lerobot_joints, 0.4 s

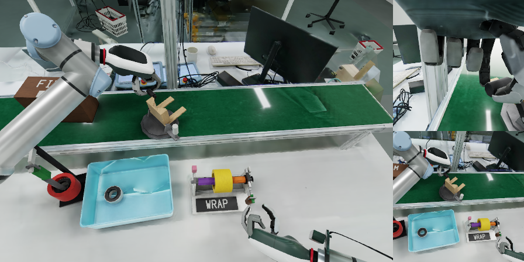R joints -4 -105 139 -197 -59 -228, 299 -220 145, 93 7 -37, -8 100 0, 41, tips 30 83 194, 32 141 197, 32 113 125, 3 132 142, -23 143 118. L joints -63 -142 -84 3 139 95, 710 191 268, -31 -32 -90, 71 -70 0, 19, tips -18 102 190, -21 134 195, -19 114 125, -3 124 104, 16 127 84. Camera 154 25 818, 56 -4 -83, 1 -100 6
{"right_j1.pos": -4.2, "right_j2.pos": -104.9, "right_j3.pos": 138.8, "right_j4.pos": -196.8, "right_j5.pos": -59.0, "right_j6.pos": -228.3, "right_grip.pos": 43, "right_thumb_x.pos": 29.7, "right_thumb_y.pos": 83.2, "right_thumb_z.pos": 193.8, "right_index_x.pos": 32.4, "right_index_y.pos": 140.6, "right_index_z.pos": 197.1, "right_middle_x.pos": 32.4, "right_middle_y.pos": 113.5, "right_middle_z.pos": 124.6, "right_ring_x.pos": 2.7, "right_ring_y.pos": 131.5, "right_ring_z.pos": 142.4, "right_little_x.pos": -22.7, "right_little_y.pos": 143.1, "right_little_z.pos": 118.5, "left_j1.pos": -62.9, "left_j2.pos": -142.2, "left_j3.pos": -83.6, "left_j4.pos": 2.9, "left_j5.pos": 139.3, "left_j6.pos": 95.3, "left_grip.pos": 20, "left_thumb_x.pos": -18.2, "left_thumb_y.pos": 101.5, "left_thumb_z.pos": 189.6, "left_index_x.pos": -20.6, "left_index_y.pos": 133.5, "left_index_z.pos": 194.8, "left_middle_x.pos": -18.6, "left_middle_y.pos": 114.2, "left_middle_z.pos": 124.5, "left_ring_x.pos": -2.7, "left_ring_y.pos": 123.7, "left_ring_z.pos": 104.2, "left_little_x.pos": 16.3, "left_little_y.pos": 127.3, "left_little_z.pos": 83.8}

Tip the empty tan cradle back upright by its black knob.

{"right_j1.pos": -4.2, "right_j2.pos": -104.9, "right_j3.pos": 138.8, "right_j4.pos": -196.8, "right_j5.pos": -59.0, "right_j6.pos": -228.3, "right_grip.pos": 49, "right_thumb_x.pos": 29.5, "right_thumb_y.pos": 83.7, "right_thumb_z.pos": 193.6, "right_index_x.pos": 32.2, "right_index_y.pos": 140.0, "right_index_z.pos": 196.8, "right_middle_x.pos": 32.4, "right_middle_y.pos": 113.4, "right_middle_z.pos": 124.7, "right_ring_x.pos": 2.7, "right_ring_y.pos": 131.5, "right_ring_z.pos": 142.4, "right_little_x.pos": -22.7, "right_little_y.pos": 143.0, "right_little_z.pos": 118.4, "left_j1.pos": -62.4, "left_j2.pos": -142.7, "left_j3.pos": -82.6, "left_j4.pos": 3.0, "left_j5.pos": 139.2, "left_j6.pos": 96.1, "left_grip.pos": 46, "left_thumb_x.pos": -18.5, "left_thumb_y.pos": 100.2, "left_thumb_z.pos": 190.5, "left_index_x.pos": -20.9, "left_index_y.pos": 134.7, "left_index_z.pos": 195.6, "left_middle_x.pos": -18.6, "left_middle_y.pos": 114.2, "left_middle_z.pos": 124.6, "left_ring_x.pos": -2.7, "left_ring_y.pos": 123.7, "left_ring_z.pos": 104.2, "left_little_x.pos": 16.3, "left_little_y.pos": 127.3, "left_little_z.pos": 83.8}
